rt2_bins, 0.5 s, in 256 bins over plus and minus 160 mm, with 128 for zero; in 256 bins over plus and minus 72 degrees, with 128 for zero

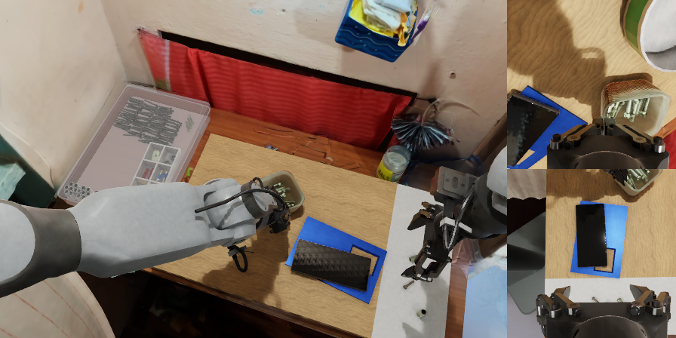R 289 -302 184, 10 14 -99, 84 -55 0, 89. L 471 -149 67, 26 -46 -85, 97 13 22, 4. Camera 123 27 896, 49 -14 -86, -27 -96 0

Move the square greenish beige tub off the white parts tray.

0 128 128 128 128 128 128 0 128 128 128 128 128 128 132
